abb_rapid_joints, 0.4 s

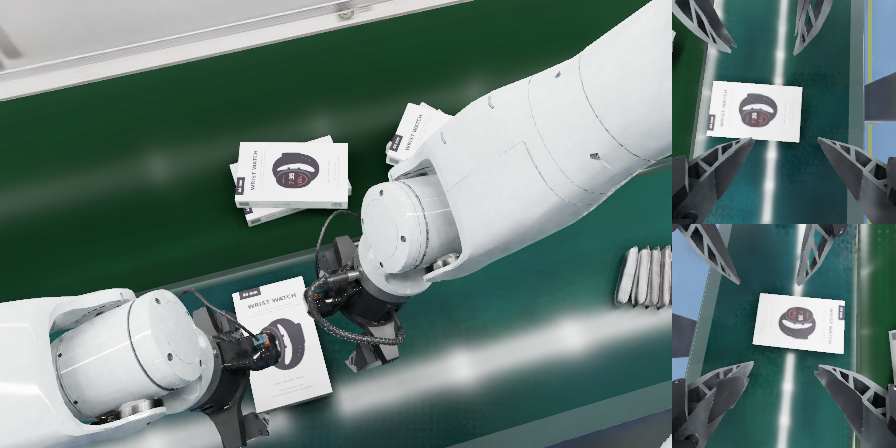R joints -140 75 116 -125 91 9 10, 271 -31 88, -4 33 -94, 100 8 -2, 79. L joints 149 40 -124 -136 -73 38 -6, 235 92 84, 0 -28 -96, -100 -6 1, 78. Camera 96 28 787, 40 -11 -91, -27 -96 0
T_ROB_R: MoveAbsJ [-140.1,75.2,116.3,-125.3,91.5,8.9,9.6], vmax, fine, tool0;
T_ROB_R: g_MoveTo 78.8;
T_ROB_L: MoveAbsJ [148.7,40.4,-124.4,-136.3,-73.5,38.3,-6.3], vmax, fine, tool0;
T_ROB_L: g_MoveTo 78.3;

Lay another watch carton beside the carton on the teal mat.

T_ROB_R: MoveAbsJ [-138.0,70.4,107.6,-110.4,69.6,-0.8,31.0], vmax, fine, tool0;
T_ROB_L: MoveAbsJ [160.2,54.8,-142.6,-125.0,-103.1,38.1,14.8], vmax, fine, tool0;
T_ROB_L: g_MoveTo 78.8;
